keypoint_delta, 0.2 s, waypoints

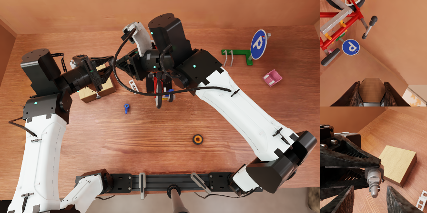R -117 450 287, -85 45 27, 47 43 77, 35. L -158 471 300, 69 30 66, -21 -79 58, 26. Camera 786, -2 95 32, 100 2 0

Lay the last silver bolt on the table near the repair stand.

R483506504502501506498498498 L500500500502508494498492506
